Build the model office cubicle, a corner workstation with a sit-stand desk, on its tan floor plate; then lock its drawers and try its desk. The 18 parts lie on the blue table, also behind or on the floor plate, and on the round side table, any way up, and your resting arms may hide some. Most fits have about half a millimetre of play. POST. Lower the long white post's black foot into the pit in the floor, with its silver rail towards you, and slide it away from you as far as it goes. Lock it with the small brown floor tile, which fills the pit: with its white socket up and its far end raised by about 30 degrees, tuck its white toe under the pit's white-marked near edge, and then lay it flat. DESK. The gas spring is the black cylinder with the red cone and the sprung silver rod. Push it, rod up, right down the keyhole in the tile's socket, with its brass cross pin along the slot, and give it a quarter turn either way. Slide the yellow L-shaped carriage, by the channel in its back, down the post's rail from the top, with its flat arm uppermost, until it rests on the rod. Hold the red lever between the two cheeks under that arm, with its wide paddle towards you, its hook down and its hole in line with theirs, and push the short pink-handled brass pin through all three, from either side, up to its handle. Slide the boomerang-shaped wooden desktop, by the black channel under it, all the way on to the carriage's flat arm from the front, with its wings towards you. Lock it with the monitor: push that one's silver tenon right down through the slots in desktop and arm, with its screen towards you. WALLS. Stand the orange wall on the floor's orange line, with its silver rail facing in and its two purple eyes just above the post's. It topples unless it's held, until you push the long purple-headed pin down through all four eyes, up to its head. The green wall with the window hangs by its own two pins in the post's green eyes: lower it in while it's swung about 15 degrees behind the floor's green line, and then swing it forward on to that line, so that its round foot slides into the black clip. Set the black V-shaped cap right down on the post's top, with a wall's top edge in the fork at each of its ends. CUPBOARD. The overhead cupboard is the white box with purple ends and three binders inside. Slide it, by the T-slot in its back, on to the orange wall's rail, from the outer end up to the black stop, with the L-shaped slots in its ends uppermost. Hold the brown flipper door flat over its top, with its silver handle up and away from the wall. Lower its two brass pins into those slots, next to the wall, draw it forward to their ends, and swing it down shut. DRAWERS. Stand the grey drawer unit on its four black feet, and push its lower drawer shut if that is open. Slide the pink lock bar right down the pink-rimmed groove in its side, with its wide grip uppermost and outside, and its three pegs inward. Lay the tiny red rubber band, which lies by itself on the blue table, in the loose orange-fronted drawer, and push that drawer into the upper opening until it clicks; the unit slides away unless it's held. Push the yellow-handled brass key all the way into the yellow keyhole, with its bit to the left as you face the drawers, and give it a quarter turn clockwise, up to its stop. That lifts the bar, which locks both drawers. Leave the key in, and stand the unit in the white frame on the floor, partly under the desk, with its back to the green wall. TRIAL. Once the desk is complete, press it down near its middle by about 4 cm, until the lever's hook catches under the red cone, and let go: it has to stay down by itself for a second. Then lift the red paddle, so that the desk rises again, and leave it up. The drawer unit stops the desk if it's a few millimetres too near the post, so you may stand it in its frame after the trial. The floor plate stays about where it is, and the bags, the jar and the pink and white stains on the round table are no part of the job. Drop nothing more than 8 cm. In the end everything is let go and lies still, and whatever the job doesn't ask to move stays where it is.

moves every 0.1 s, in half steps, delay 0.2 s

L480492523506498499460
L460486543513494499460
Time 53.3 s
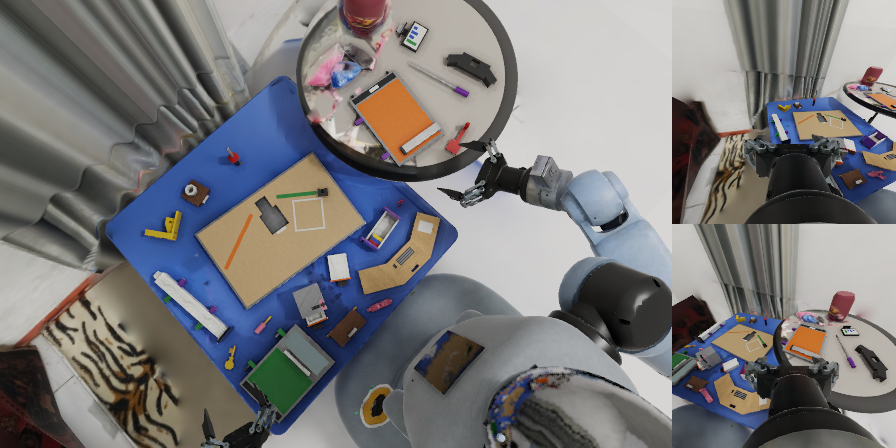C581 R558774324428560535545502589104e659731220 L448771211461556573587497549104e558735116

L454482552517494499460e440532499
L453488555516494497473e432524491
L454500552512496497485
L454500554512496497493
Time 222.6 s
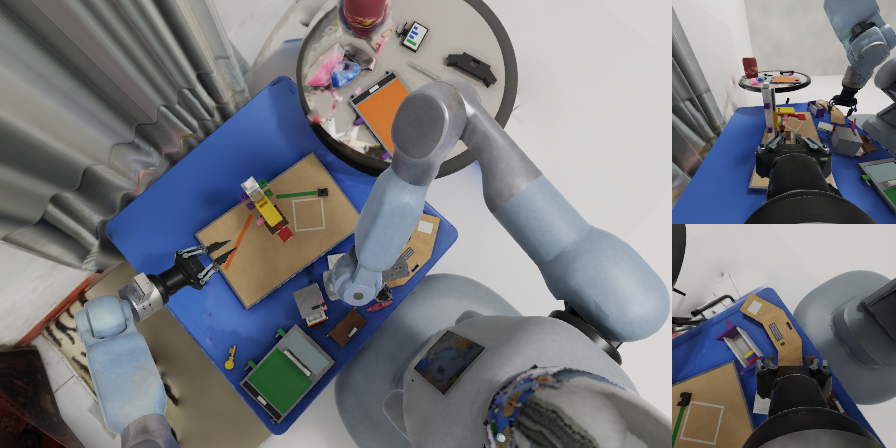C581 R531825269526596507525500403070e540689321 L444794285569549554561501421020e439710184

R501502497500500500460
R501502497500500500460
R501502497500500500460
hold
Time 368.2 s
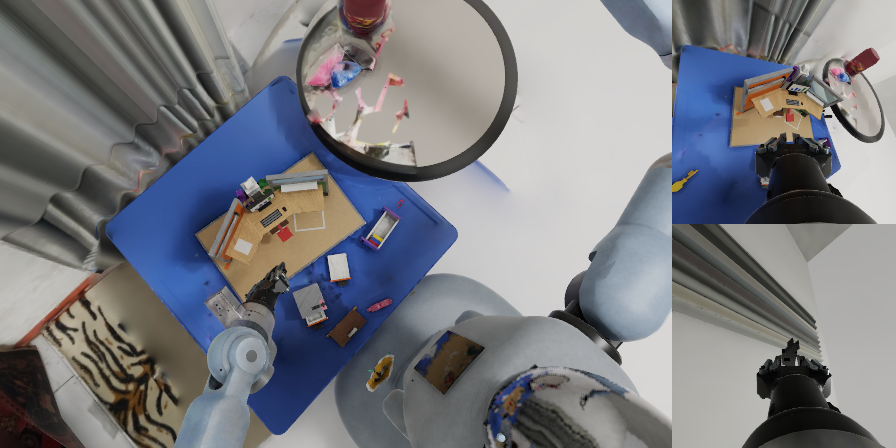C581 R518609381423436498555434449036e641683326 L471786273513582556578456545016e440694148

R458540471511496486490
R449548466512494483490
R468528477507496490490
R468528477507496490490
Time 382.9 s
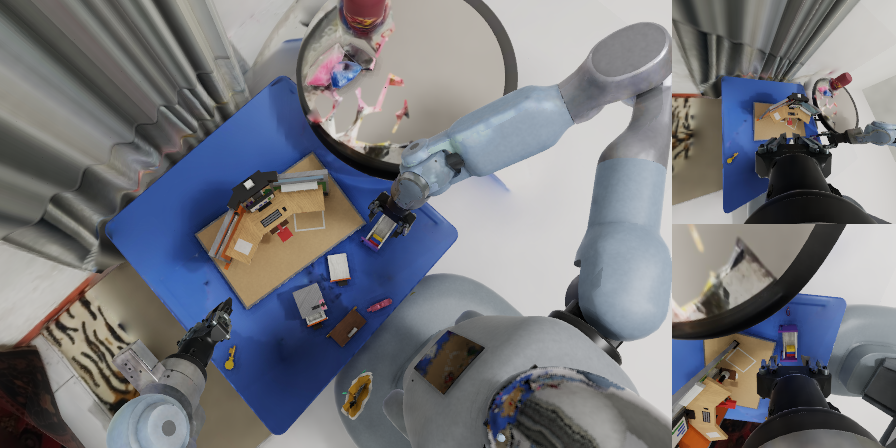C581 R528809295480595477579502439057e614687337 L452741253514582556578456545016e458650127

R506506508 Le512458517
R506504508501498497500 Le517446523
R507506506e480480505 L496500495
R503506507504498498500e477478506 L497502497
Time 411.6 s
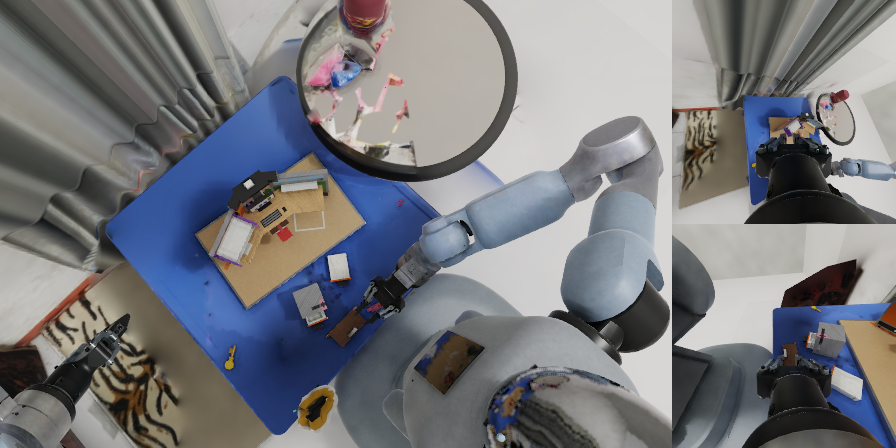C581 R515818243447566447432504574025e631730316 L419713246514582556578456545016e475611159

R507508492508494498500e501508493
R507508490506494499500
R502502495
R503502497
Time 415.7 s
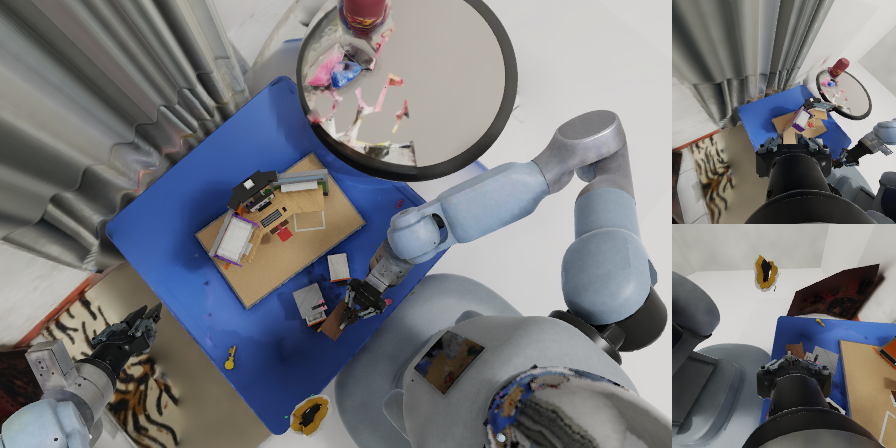C581 R505804240457570443422504563007e619733319 L422736251514583554595473516028e463621158

R456446538501494502494 L516568517511516506500
R455448536500494500494 L517572512511516504500
R454450539500496500494 L513572509508514503500e460562494
R454450539500496500494 L510570513511514504500e462566493
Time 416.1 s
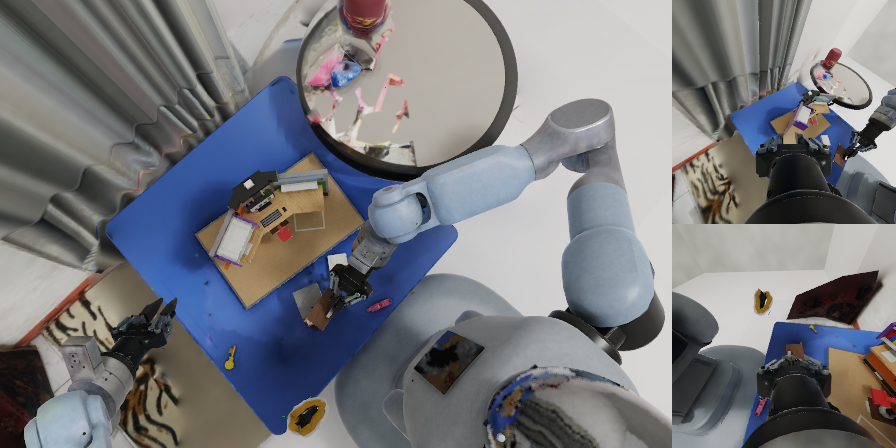C581 R497792248461570441419505559007e611729324 L424752254517580558598479501028e453633155

R453450541500494500494 L511568519515512504500
R453450541e452468524 L511570515511512504500
R451452542500496500494e452464524 L512572512511512504500
R453456541500492500494 L509572516513512505500e470564516
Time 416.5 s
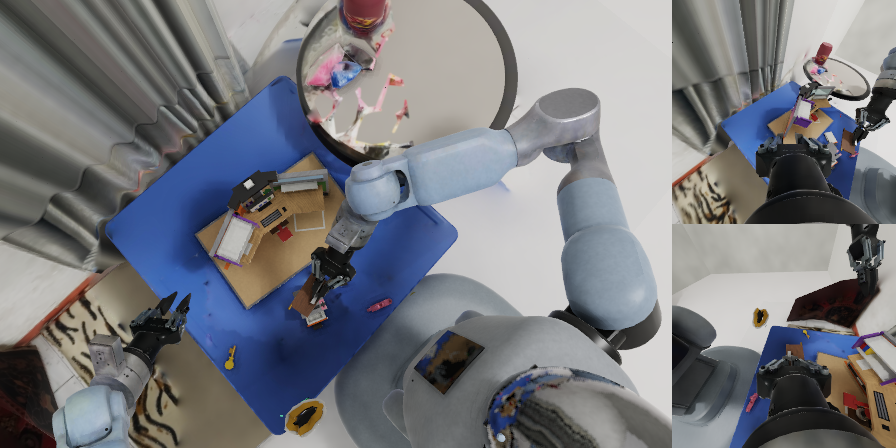C581 R489782255464570439417506556007e602726328 L427766257520575563598483489028e446645156

R451456542500494500494 L513572514512512503500e472568515
R450460545499496498494 L510570517514510502500
R448458544500494500494 L510570522516510501500
R448458544500494500494 L513572518516512501500
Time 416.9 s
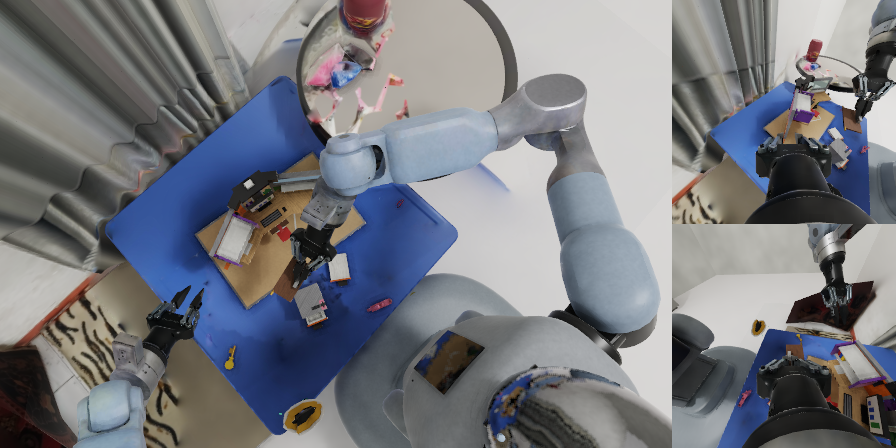C581 R481775262467570437415507552007e594720331 L429778260524570567597487479028e441655159

R446464545500494500494 L514568520517512503500
R444468546499494498494 L513566525519510502500e485582525
R447472547499494498494e436458505 L514562526519510502500e489588520
R442486546499492498494e429458499 L512552532514508502500
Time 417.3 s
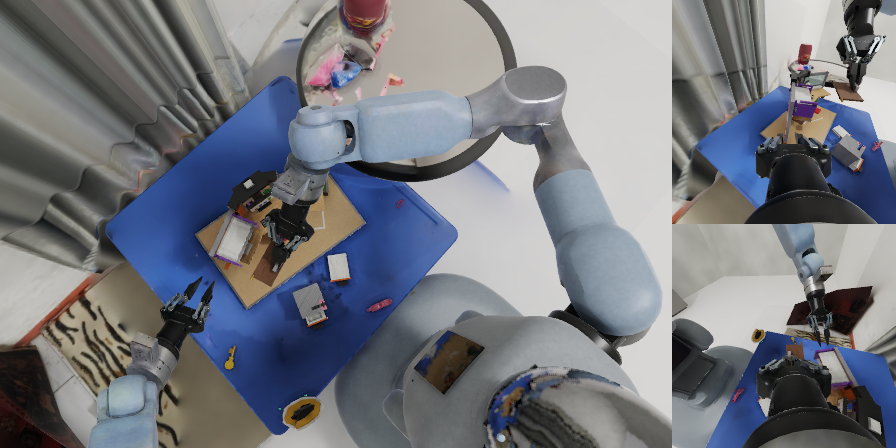C581 R472767270471570434412509547007e583716332 L432790265528561574595493470028e436669167

R446498545501492497494 L511538534512506501500
R451502538501494497494 L510526531510504502500e500552509
R461502531499494498494 L507524521507502501500e501548493
R470510520 L501512511
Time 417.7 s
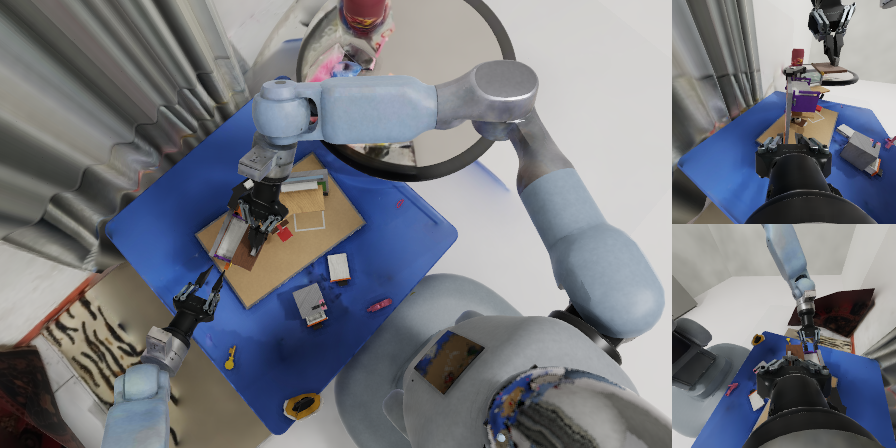C581 R460764278478569432409511541007e568709331 L436801273533552579593498462028e435683172

R478518514e476482496 L497504503
R486516508e482480499
R488512508 Le502512481
R489508505 Le503514477
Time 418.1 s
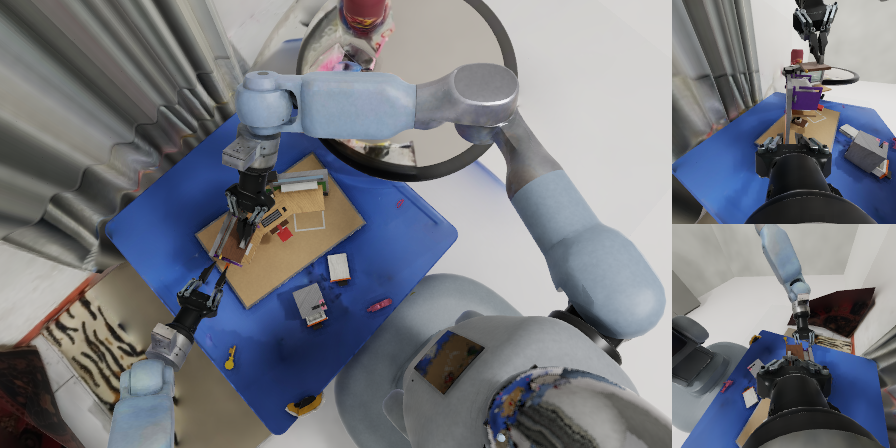C581 R455766282480569431409512539007e561707329 L436803275533550580593499462028e435689171

R490508502
R492508502
R494508501e484482499
R494508501e484478499
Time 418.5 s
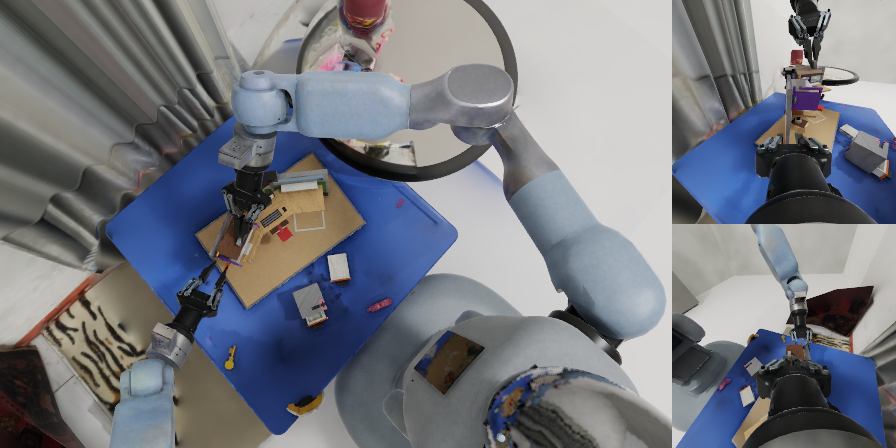C581 R453768283479569431409512539007e559706329 L436803275533550580593499462028e435690169

R495504504 Le502510486
R496498500 Le502510486
R497496499
R497496499
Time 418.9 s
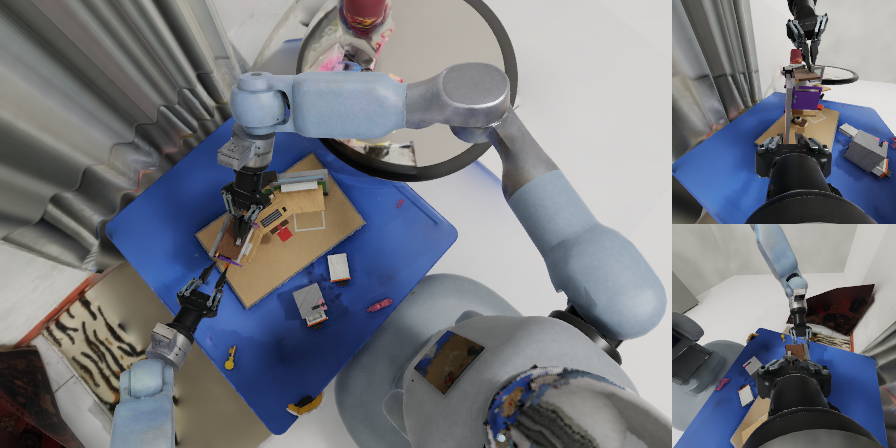C581 R453770283480569431409512539007e557704329 L436803275533551580592499462028e435691168

R497496499
R497496499
R497494497
R497494497
R499496498
hold
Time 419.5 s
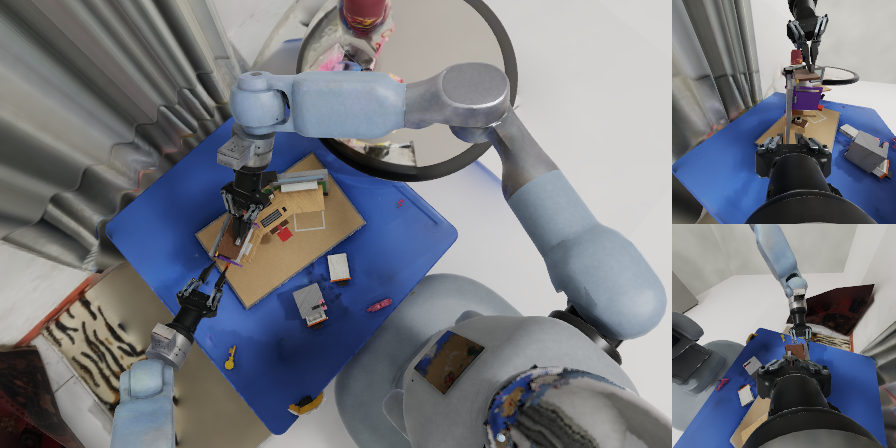C581 R453770283480569431409512539007e557704329 L436803275533550580593499462028e436692167

hold
L504510514
L507518525
L509518529
L503510516e503522503
L501508513e505522496
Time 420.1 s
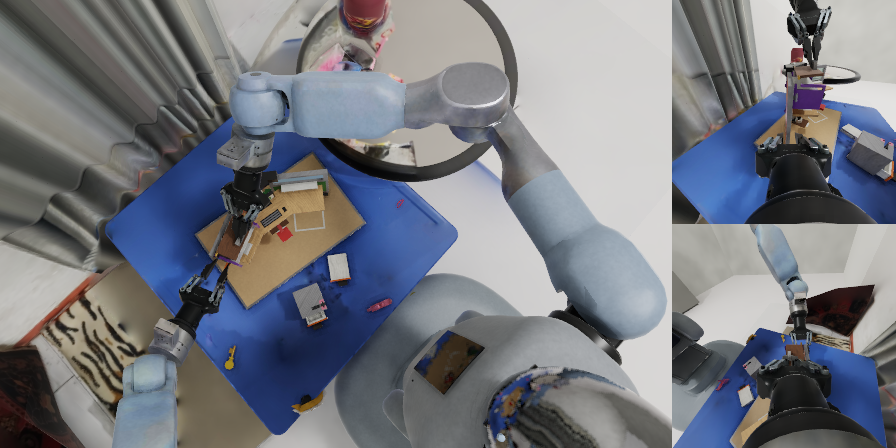C581 R452770283480569431409512539007e557704329 L437805277533551580592499462028e436694169

L502508514
L505508515
L507506515
L504506514
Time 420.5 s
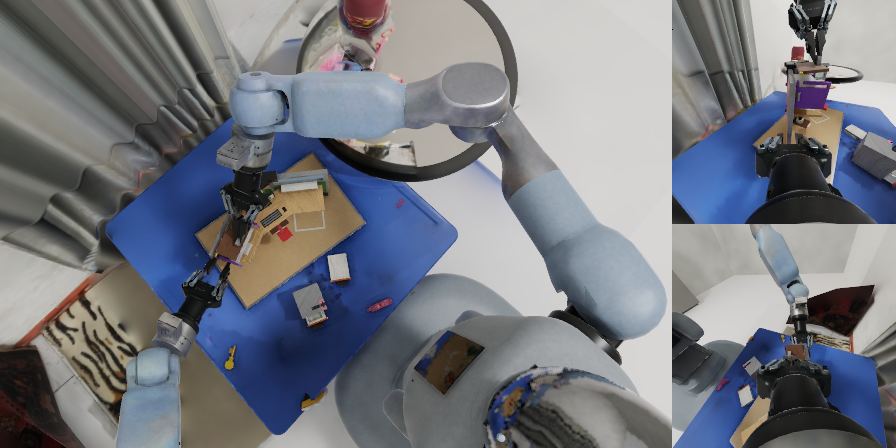C581 R452770283480569431409512539007e557703329 L438807280533551580593499462028e436697170

L503506512
L500504509502504499500e504518500
L494502507500508500500e504520500
L492500506500502500492
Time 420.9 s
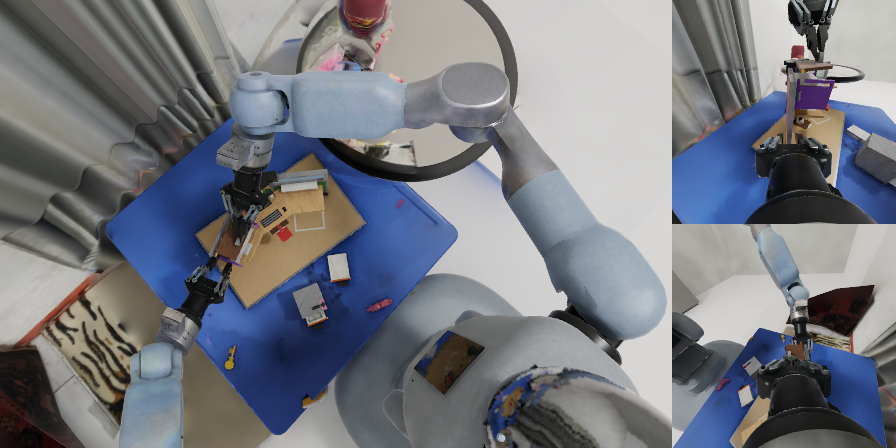C581 R452770283480569431409512539007e557703329 L439808282534550580592499461028e436698172

L495498504501500502492
L503500501500500500484
L503500501502500499486
L501498502502500499489
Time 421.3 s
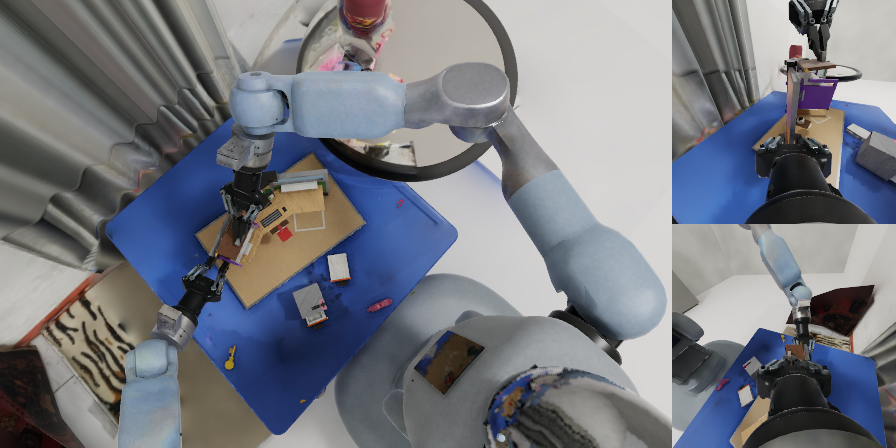C581 R452770283480569431409512539007e557703329 L438809283535551579591500459020e437701172

L501500502500500500492
L501500502500500500492
L501500502500500500495
L501498502500500500495
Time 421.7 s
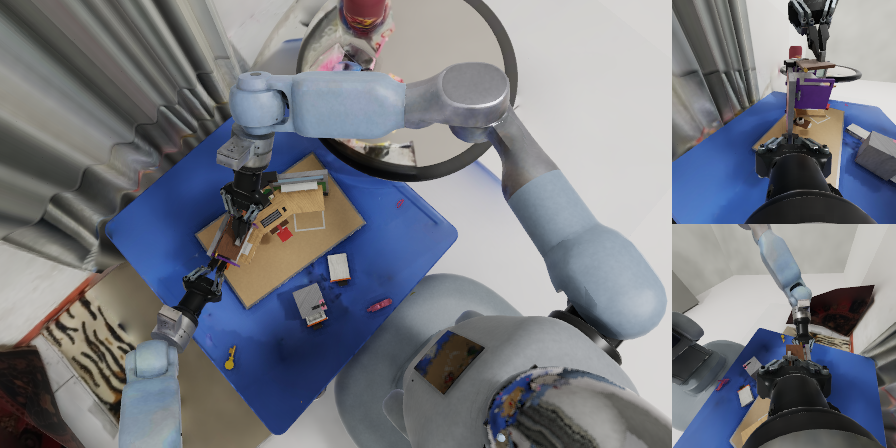C581 R452770283480569431409512539007e557703329 L438809283536550579591500459010e437701172

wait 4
R496502495495502503494
R490502493490506502494
R494506496492506502494
R498508501
R500508500
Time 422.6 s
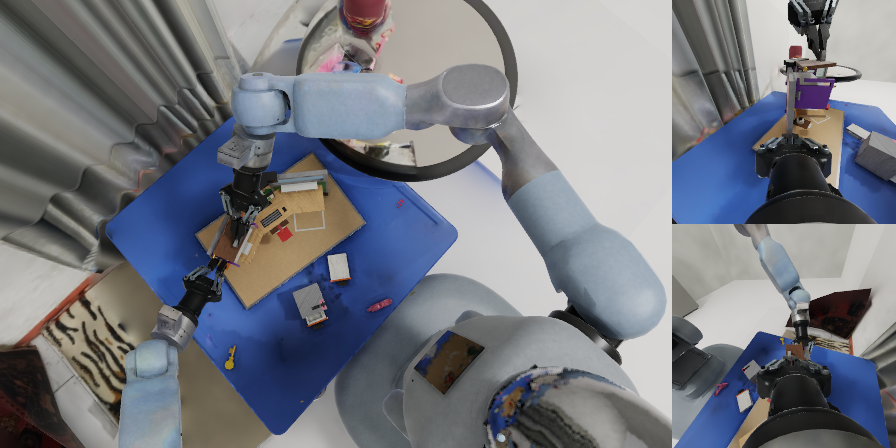C581 R452769282478567429409512540007e557705329 L438809283535550579591500459010e437701172

R500506500e496490500
Re496488502
R500502504
hold
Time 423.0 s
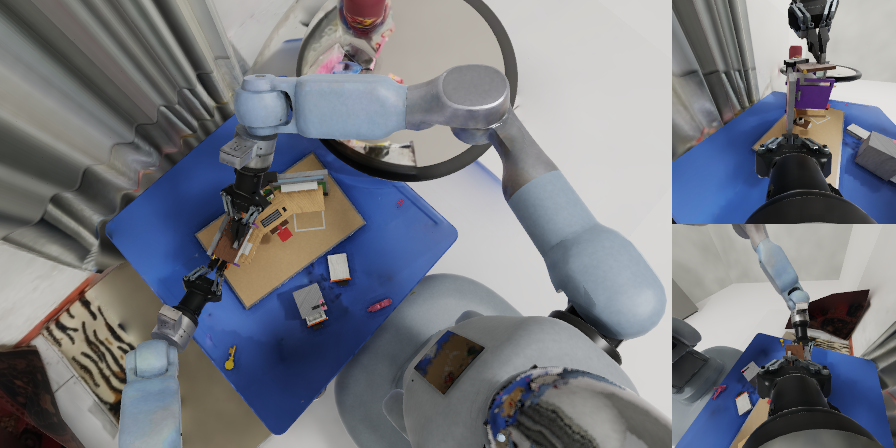C581 R451770282477565428409512541007e558705329 L438809283535550579591500459010e437701172

hold
R499508503
R501514502
R501512502
R503508501
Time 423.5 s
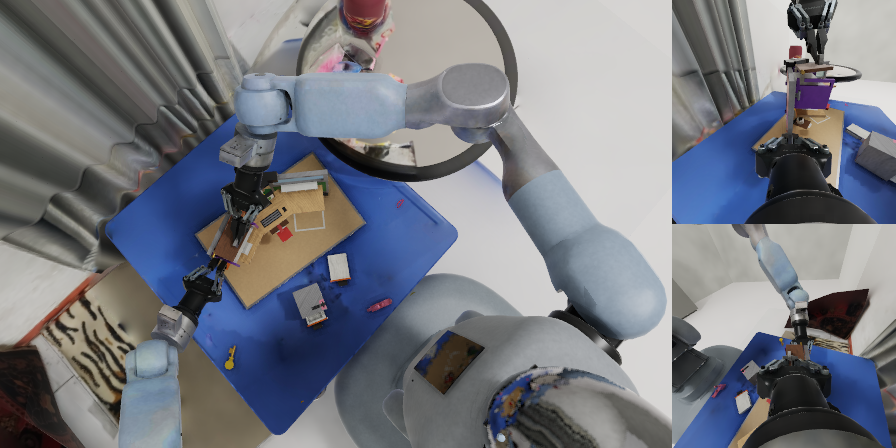C581 R451771282476566428409512541007e558704329 L438809283535550579591500459010e437701172

R503508501505498497494
R502512499511498495494e489476501
R501512497511500499494e500480504
R501510497508500507494
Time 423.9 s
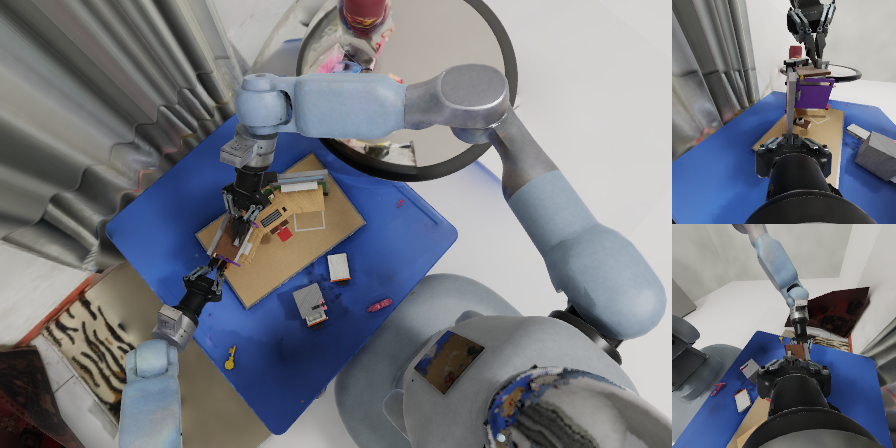C581 R451773283477567430410512541007e558704329 L438809283536550579591500459010e437701172

R503512497505500511494
R503516497505500511494
R503510497503500505494
R501504497
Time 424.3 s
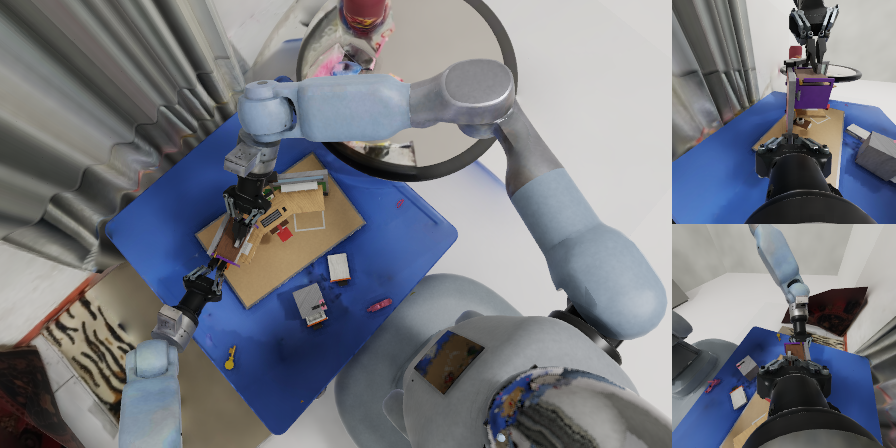C581 R451774283473570433409505542007e559702330 L438809283535550579591500459010e437701172

R502504499
R502504499
R501504497
R502504499
R502504499
R502504499
R502504499
R502504499
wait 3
R505504497
R510504498
R510504498
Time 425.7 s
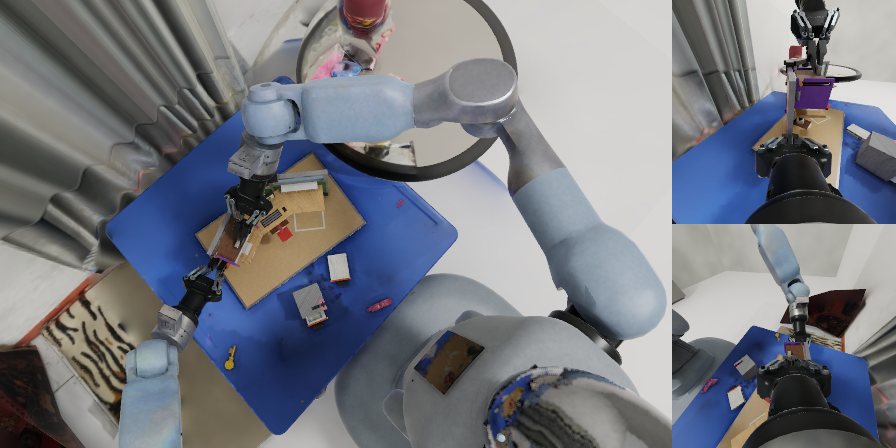C581 R451775282472570434409503542007e561703331 L438809283535550579591500459010e437701172

R512504497498498501494
R514504498
R513504499
R509504500
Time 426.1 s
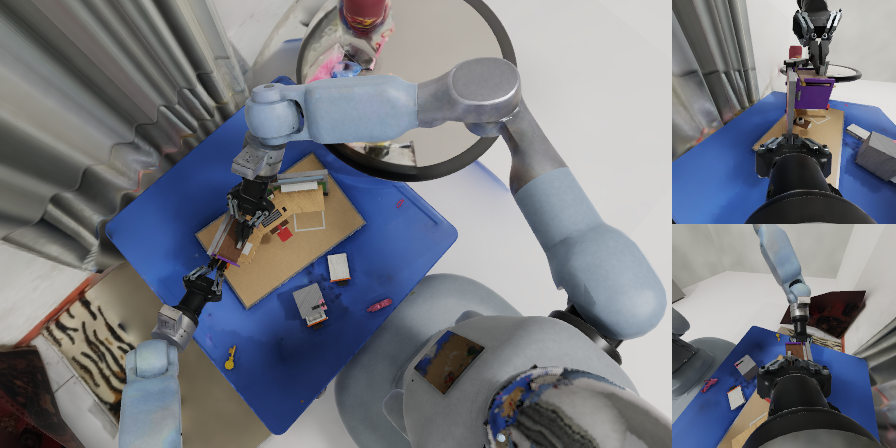C581 R453775282472569433409502541007e562703331 L438809283536550579591500459010e437701172

R505504502
R504504500
R504504500
R503504503
R503504503
R504504500
R504504500
R503504503
R503504503
R504504500
R504504500
R503504503
R509504500
R514502498
R516502497
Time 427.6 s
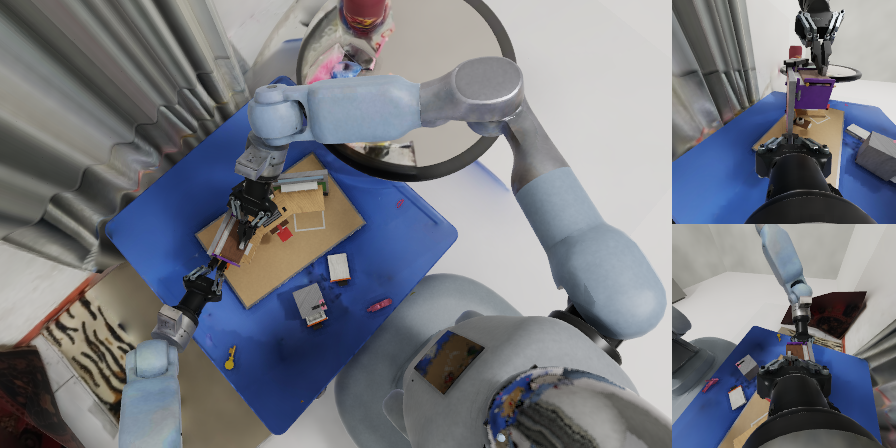C581 R454775282471569433409502541007e563703332 L438809283536550579591500459010e437701172

R515502495498500501494
R514502496
R515502495
R512502497
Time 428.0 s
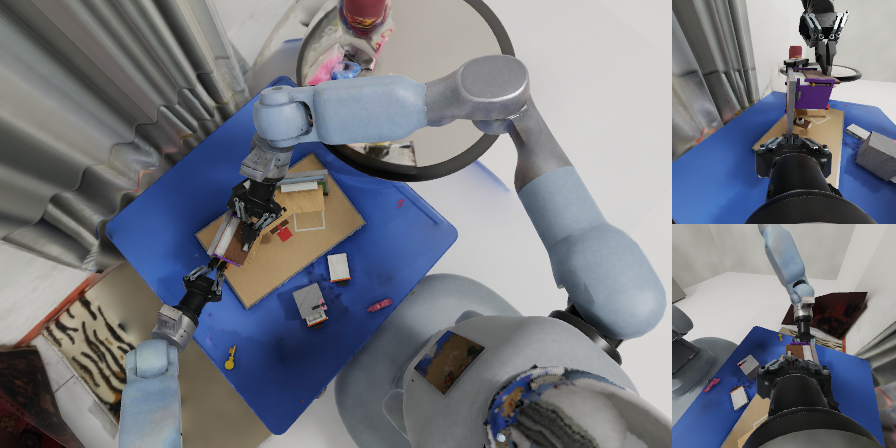C581 R456775281471568433409502541007e566704332 L438809283536550579591500459010e437701172

R506502499
R503502501
hold
hold
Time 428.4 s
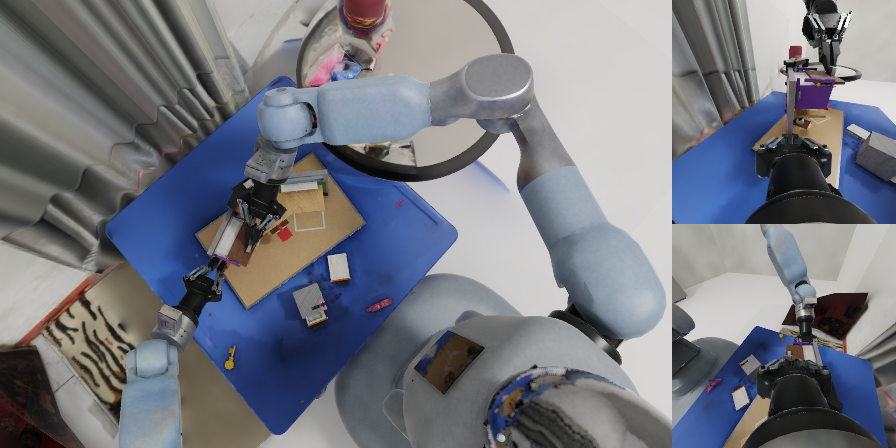C581 R457775280471568433409502541007e567704333 L438809283536550579591500459010e437701172

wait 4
R508502498
R514502496
R515502495
R510502498
R509502496
R509502496
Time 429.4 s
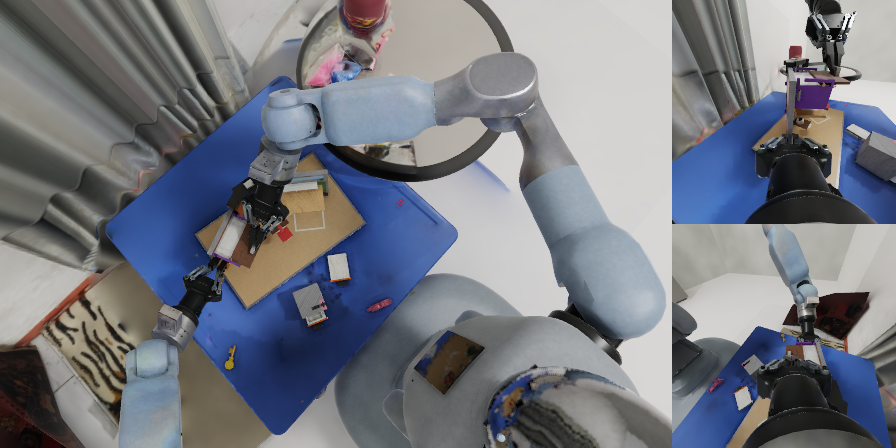C581 R459775279471568432409502541007e569704333 L438808283536550579591500459010e437701172

R513502494
R511502495
R507502497
hold
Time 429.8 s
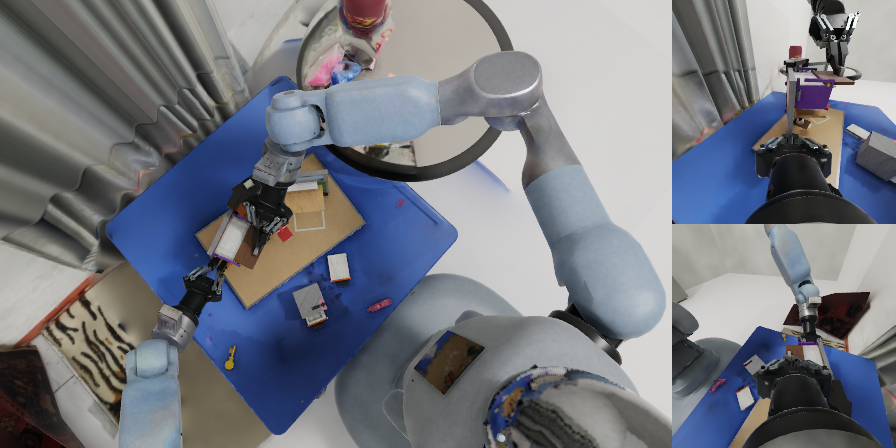C581 R461775279471568432409502541007e571704334 L438808283536550579591500459010e437701172

hold
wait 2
R503504501504500509494
R503506501508500516494
R503508501508500518494
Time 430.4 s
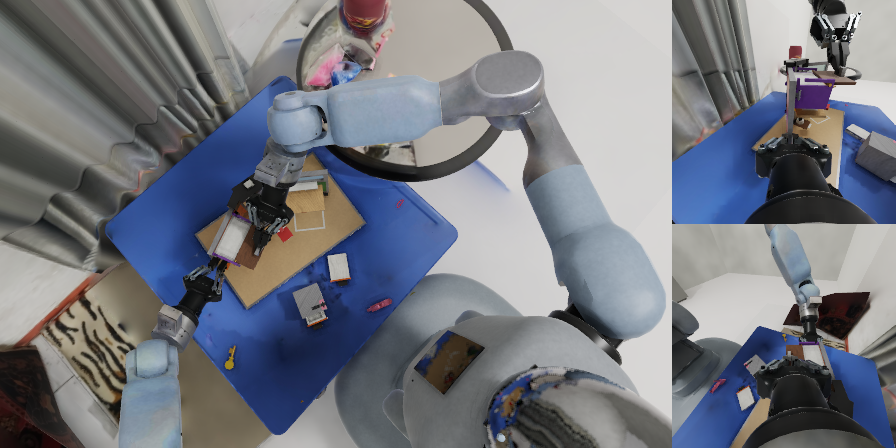C581 R461775278470568433409501541007e572704334 L438808283536550579591500459010e437701172

R503508501509500520494
R501510502510500526494
R501512502512500532494
R501512502515500533494
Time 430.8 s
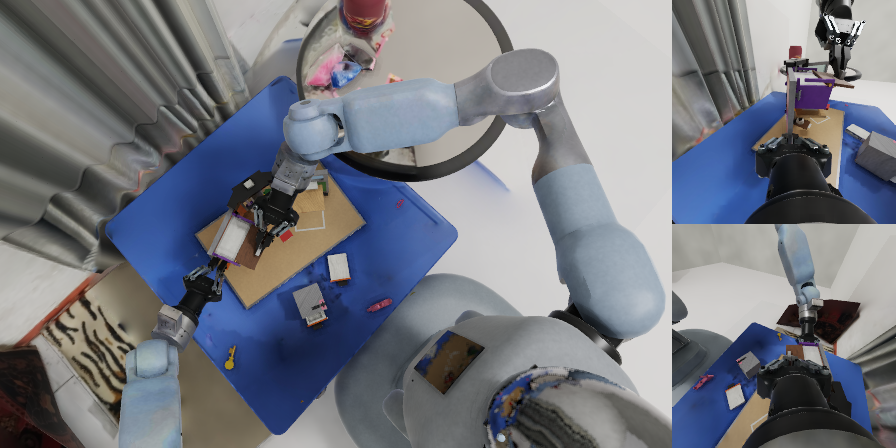C581 R461776278462567437410488541007e578705335 L438808283536550579591500459010e437701172

R501512502514502531494
R499512503514502531494e548526495
R499512503515500533494e545528493
R497512503515502533494
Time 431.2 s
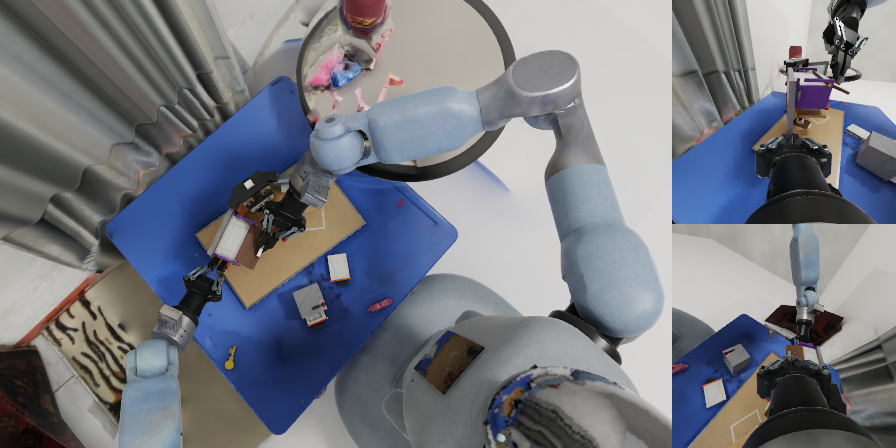C581 R461779279445562444417459538007e589708336 L438808283536550579591500459010e437701172

R497510503512502532494
R497510503512500532494
R495510504514500531494
R494510505514502531494
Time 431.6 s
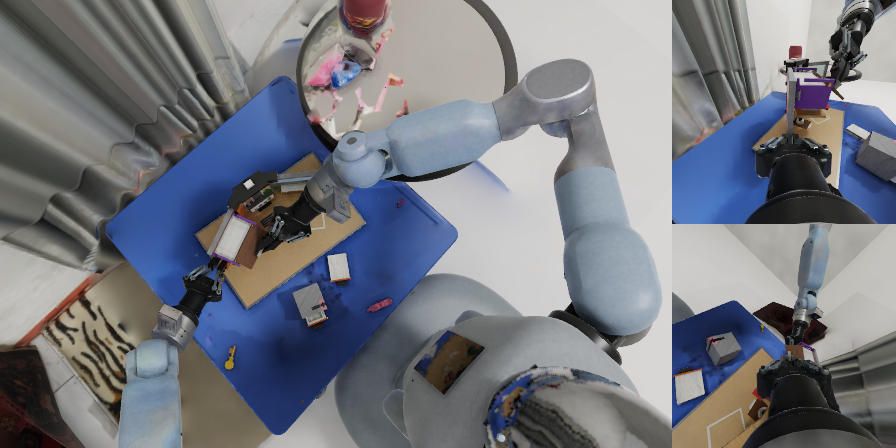C581 R460781279432553450428439533007e596713334 L438808283536550579591500459010e437701172

R494510505512502532494e523534483
R494510505513500534494e520536482
R493508508512502532494
R491508509512502532494
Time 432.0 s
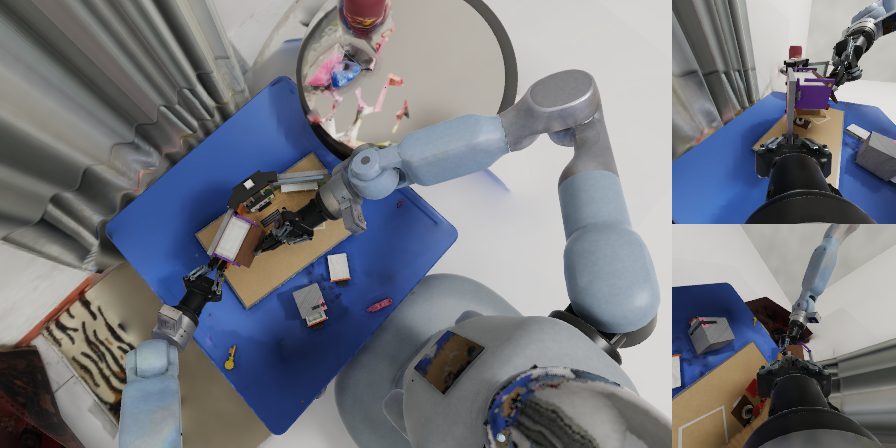C581 R459783279420541455445420525007e601718332 L438808283536550579591500459010e437701172

R490508507512500532494
R489508509512500532494
R489506509515502533494
R493504508508502518494
